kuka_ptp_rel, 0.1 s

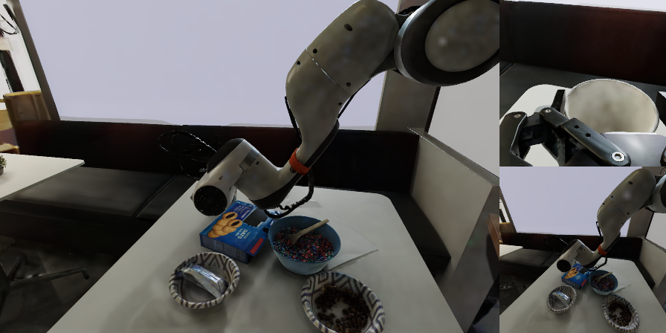R joints 12 69 -1 -68 -99 116 -44, 825 -37 136, 57 -79 -22, -81 -59 1, 89. Camera 320 531 466, 53 -75 -39, -82 -57 -2

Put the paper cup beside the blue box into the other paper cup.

PTP_REL {A1 0.05, A2 0.10, A3 -0.04, A4 0.09, A5 0.07, A6 0.01, A7 0.00}
